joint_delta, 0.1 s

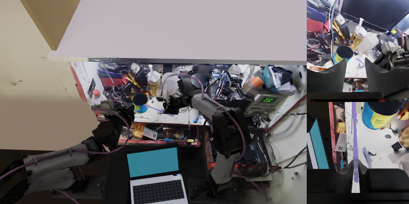R joints 19 109 74 -29 -44 -56, 365 -80 232, 7 76 -64, 100 -8 2, 9. L joints -53 67 29 38 -44 -27, 299 91 382, 99 -15 -1, -13 -88 45, 40. Camera -97 -42 1051, 54 3 -84, 3 -100 -1

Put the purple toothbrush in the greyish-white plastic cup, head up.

R492460478569386571491 L492548499543550405499
